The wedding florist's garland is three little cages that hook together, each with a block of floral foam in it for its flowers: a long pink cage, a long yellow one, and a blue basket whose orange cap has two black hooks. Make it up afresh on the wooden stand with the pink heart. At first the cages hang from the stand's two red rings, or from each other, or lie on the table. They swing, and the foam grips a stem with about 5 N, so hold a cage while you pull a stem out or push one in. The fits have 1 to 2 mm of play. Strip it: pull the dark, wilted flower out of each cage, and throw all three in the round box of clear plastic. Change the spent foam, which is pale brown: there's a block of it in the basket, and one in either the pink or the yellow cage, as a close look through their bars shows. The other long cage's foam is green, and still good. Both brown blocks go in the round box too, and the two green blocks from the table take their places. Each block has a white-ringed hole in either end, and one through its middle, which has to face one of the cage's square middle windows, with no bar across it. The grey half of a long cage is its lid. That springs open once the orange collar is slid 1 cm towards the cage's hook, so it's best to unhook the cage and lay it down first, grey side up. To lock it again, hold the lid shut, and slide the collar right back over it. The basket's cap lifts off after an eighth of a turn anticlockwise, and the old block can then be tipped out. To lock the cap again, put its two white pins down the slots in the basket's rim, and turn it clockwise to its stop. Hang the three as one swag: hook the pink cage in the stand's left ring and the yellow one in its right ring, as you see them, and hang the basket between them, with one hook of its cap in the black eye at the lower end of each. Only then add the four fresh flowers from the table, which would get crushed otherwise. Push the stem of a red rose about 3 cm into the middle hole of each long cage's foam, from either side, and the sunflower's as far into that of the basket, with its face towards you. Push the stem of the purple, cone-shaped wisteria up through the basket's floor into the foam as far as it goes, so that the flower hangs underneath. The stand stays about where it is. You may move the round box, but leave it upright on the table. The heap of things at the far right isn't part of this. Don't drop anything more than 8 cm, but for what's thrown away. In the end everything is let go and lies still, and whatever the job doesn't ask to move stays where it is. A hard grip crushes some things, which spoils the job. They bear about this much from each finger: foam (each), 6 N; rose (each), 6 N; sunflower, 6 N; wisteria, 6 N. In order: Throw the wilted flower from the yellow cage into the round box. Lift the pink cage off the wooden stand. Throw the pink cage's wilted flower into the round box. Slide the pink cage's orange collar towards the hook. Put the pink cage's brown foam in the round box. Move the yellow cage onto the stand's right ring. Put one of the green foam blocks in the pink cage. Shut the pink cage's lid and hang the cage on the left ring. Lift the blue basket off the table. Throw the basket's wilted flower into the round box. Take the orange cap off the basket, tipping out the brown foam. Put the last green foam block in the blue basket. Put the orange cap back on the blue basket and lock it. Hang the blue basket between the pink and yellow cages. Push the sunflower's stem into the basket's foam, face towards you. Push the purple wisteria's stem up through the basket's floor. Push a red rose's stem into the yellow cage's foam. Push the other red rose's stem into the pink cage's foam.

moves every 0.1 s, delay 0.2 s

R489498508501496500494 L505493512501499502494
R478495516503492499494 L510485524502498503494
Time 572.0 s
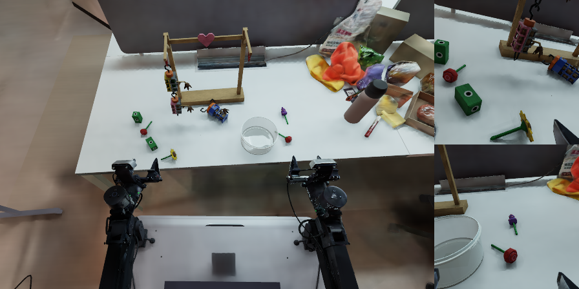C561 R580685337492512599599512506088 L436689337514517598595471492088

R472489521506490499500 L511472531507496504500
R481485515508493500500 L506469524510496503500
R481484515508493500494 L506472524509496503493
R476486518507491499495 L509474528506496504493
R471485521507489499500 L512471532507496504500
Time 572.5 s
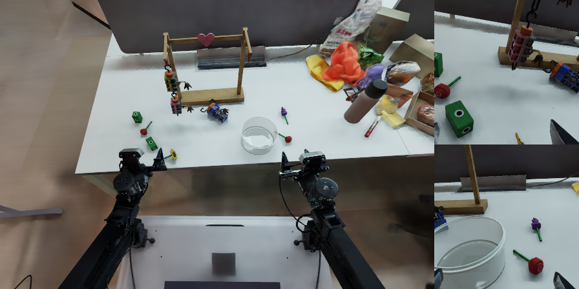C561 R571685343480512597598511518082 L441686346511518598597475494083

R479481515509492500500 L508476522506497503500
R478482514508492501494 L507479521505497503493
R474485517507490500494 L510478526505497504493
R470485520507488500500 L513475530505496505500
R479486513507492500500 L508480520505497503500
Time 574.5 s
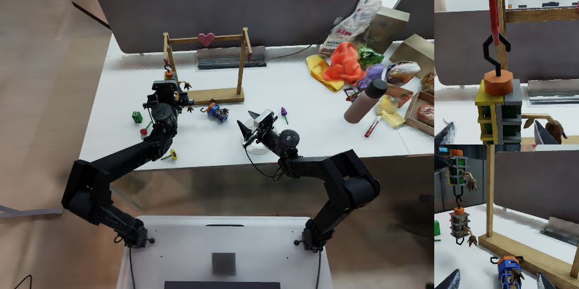C561 R525674375430495571571498570055 L459654394491500600600500509059

R469493518504487498494 L501497500
R468493518504487498495 L501497500
R468493517504487498500 L501497500
R468493517504487498495 L501498500
R468493518504487498495
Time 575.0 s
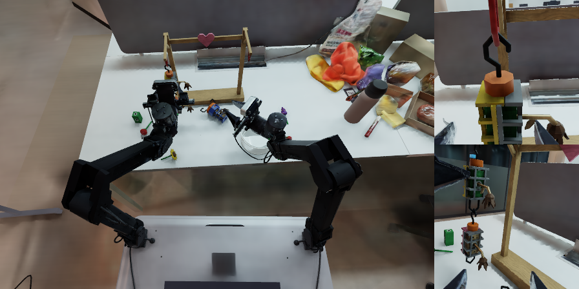C561 R511670385418491556557492582047 L459654395490500600600501510059

R469494518504488498500
R469494518504488498500
R469493517504488498500
R471493516503489499500
R481496509502492499500
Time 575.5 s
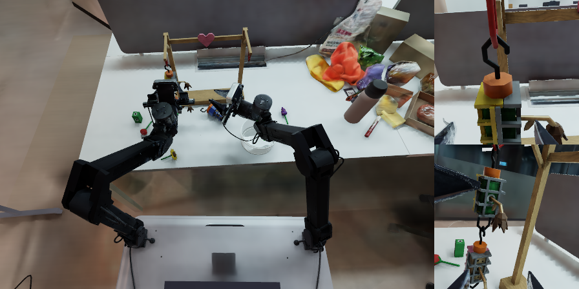C561 R495667395408489538539484591042 L459654395490500600600501510059

R485497507501493499500
R485495508502494499500
R485495508502494499500
R487497506501495499500
R490497504500496499500
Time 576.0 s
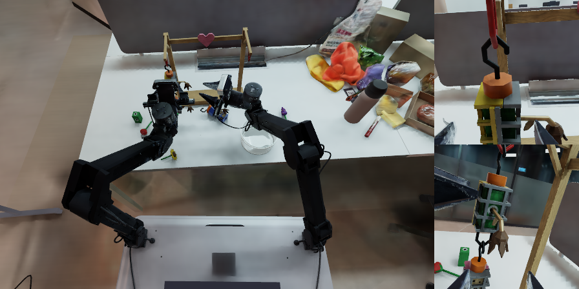C561 R486665400404489526527480594042 L459653395490500600600501510059

R492497503501497499500
R493496503501497499500
R493497503501497499500
R493497503501497500500
R493497502
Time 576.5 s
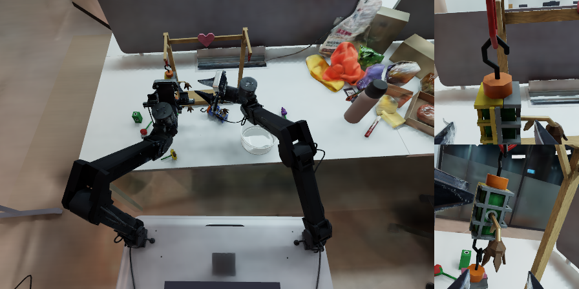C561 R482665403403490520522479595042 L459653395490500600600501510059

R495497500
R497497499
R499497500
R499497500
hold
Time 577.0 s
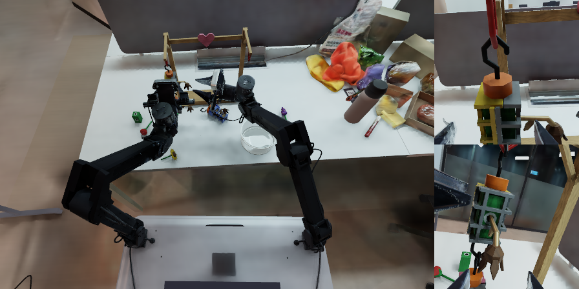C561 R480665403402489518520478595042 L459653395490500600600501510059

hold
hold
L499499509
L499499516
L500500517
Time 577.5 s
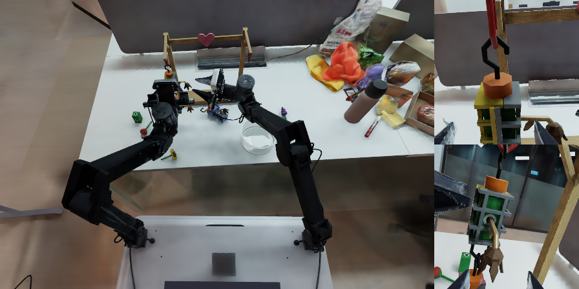C561 R480664404402489518520478596042 L459653395490500600600501510059

L500502510
L501501509
L501501510500501500500
L501502510
L500502509
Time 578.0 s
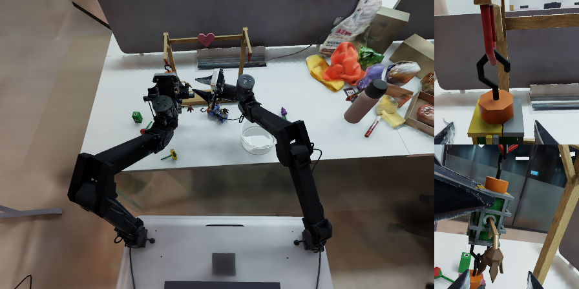C561 R480664404402489518520478595042 L459652401490500600600501510059

L500501508
L500501508
L500501507500501500500
L500502505500501500460
L501502502500501500460
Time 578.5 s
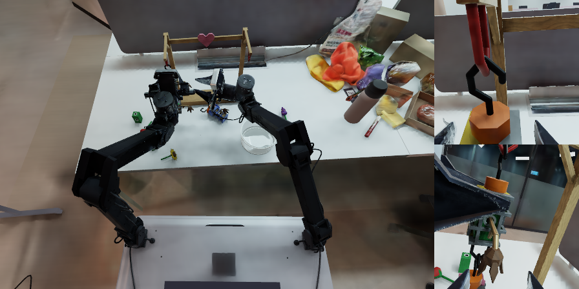C561 R480664404402489518520478596042 L459652404491500600600501509059

L501501501500501499460
L500500501500501499463
L500500501500501500464
L501500501500501500464
hold
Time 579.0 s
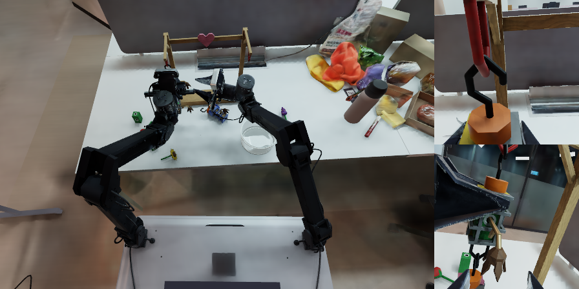C561 R480664404402489518520478596042 L459653405491500600600501509038

hold
hold
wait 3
R493499501494498499500
R487498501490497498500
R485500501488497498500
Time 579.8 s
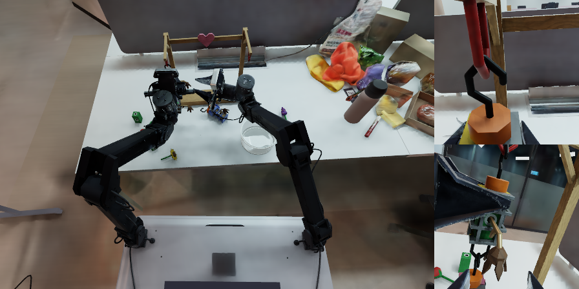C561 R480664404402490518520478596042 L459652405491500600600501509038

R490504500491498499500
R493505501491498499500
R494503502492498499500
R493501501492498499500
R492502500493498499500
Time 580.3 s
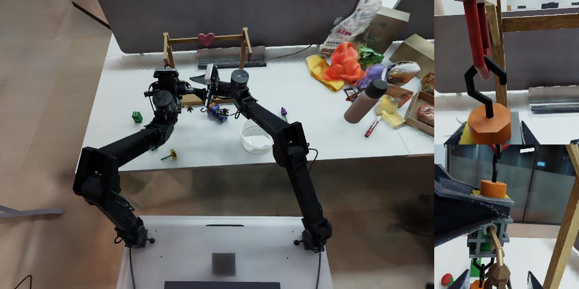C561 R475663404401494515516490598042 L459652405491500600600501509038

R491502500492498499500
R492502501492498499500
R495503501495499500460
R498503500497500500460
R500502500499500500473
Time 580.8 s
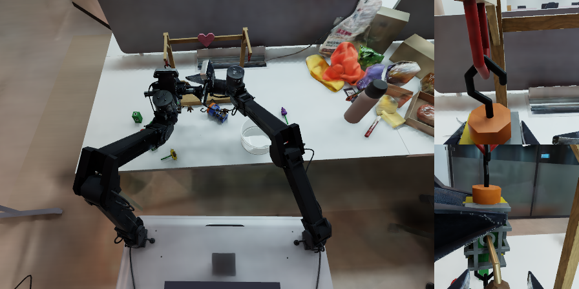C561 R471662405401496513513499599035 L459652405491500600600501509038

R500502500499500500483
R500502500499500500483
R500502500499500500483
hold
hold
hold
